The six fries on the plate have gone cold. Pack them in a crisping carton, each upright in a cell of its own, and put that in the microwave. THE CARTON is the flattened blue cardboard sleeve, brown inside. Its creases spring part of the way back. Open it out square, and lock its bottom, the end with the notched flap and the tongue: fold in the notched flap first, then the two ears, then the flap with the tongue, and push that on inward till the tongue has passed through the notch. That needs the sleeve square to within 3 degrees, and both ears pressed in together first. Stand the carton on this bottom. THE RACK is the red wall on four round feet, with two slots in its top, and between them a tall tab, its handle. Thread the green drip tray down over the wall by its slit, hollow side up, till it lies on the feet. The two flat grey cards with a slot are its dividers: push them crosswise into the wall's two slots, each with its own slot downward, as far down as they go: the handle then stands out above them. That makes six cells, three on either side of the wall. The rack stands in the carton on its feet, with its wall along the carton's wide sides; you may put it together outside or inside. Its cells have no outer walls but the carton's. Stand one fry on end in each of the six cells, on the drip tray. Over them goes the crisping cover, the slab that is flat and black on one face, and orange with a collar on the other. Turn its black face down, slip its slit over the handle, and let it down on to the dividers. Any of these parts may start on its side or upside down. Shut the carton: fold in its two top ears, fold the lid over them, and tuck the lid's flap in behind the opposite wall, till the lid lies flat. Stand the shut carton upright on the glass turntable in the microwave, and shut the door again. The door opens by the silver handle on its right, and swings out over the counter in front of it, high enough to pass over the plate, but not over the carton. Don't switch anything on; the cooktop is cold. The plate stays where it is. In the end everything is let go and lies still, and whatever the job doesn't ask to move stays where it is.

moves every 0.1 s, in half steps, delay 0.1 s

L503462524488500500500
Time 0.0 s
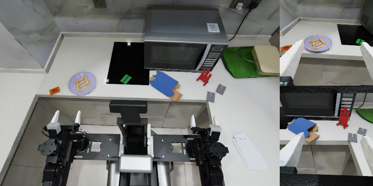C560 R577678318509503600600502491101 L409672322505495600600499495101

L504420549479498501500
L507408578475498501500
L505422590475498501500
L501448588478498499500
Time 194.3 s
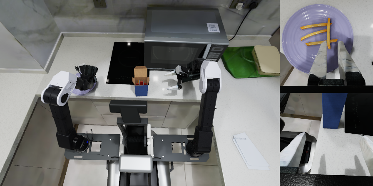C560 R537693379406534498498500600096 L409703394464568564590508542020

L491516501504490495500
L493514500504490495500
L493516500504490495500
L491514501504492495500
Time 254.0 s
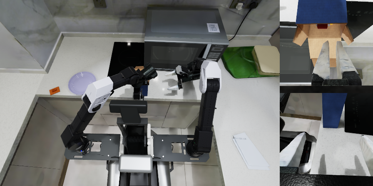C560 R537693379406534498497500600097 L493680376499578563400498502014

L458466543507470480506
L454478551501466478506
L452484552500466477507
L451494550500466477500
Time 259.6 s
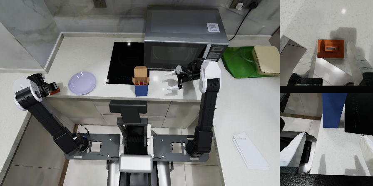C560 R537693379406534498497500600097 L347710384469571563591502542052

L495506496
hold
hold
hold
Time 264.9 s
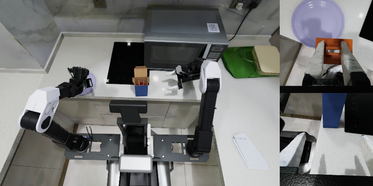C560 R537693379406534498497500600097 L414687376480572566596501528029

L576472494502510499490
L553476499503508498490
L553478499504506500490
L561478494504504500490
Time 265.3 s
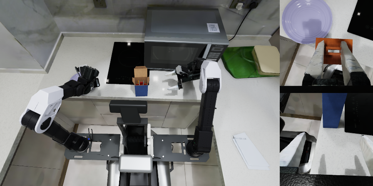C560 R537693379406534498497500600097 L425684375482572567597501525029

L579476495503510498490
L552484497502508499490
L552488497
L562484495502504499490
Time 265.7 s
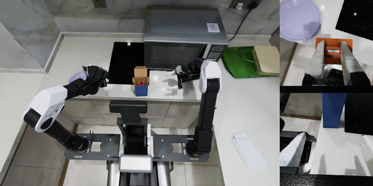C560 R537693379406534498497500600097 L436680373485571568598501522029

L581482496502510499490
L552486497502506499490
L552488497502506499490
L562488495502504499490
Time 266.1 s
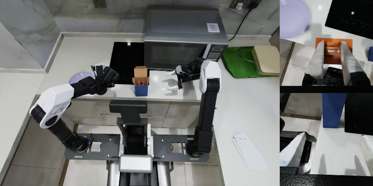C560 R537693379406534498497500600097 L448678372487571569598501518029

L580486494502508499490
L554490496500506500490
L552490497502506499490
L562488495502504499490
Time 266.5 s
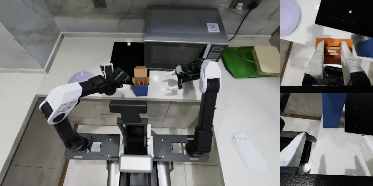C560 R537693379406534498497500600097 L459676370489571569599501515029

L579490492502508499490
L555494498502506499490
L554494496501504497490
L562492495502504499490
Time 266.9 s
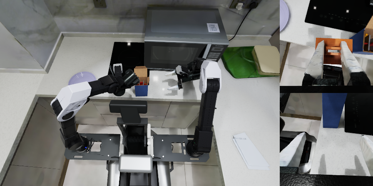C560 R537693379406534498497500600097 L470675369491571570599501511029

L580492494502508499490
L555496495
L554496496501504497490
L558498496502504499490
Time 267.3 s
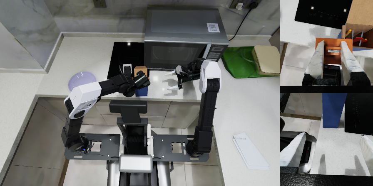C560 R537693379406534498497500600097 L482675368493571570600502509029

L562496495502506496490
L551502495
L532498499
L526502501502502499490
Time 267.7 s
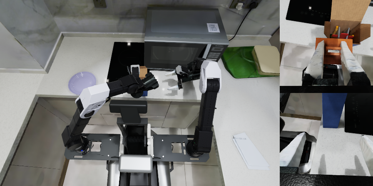C560 R537693379406534498497500600097 L492675366495571570600501506029

L523506500
L521508499
L516506500
L514504501501502497490
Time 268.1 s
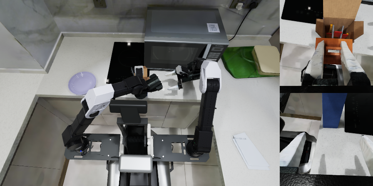C560 R537693379406534498497500600097 L496677366495571570600501505029

L514504501
L514504501
L516506500
L510502501
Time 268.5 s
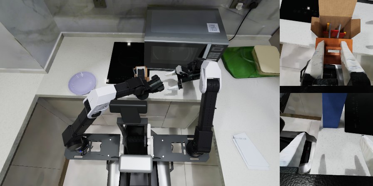C560 R537693379406534498497500600097 L499678366496571571600501504029

L504498502
L501496502
L501496502
L501496502
L501496502
L501496502
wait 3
L500502523
L499506545500502500490
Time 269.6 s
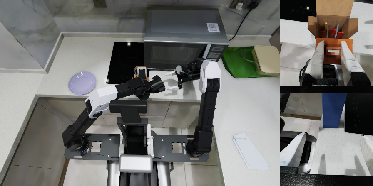C560 R537693379406534498497500600097 L500678366497571571600500504029

L495510559
L493512555497500499490
L498508539
L498514527
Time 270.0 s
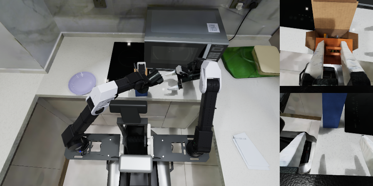C560 R537693379406534498497500600097 L499679374498571570600500503029

L500520519
L499524514
L497518511
L499516505
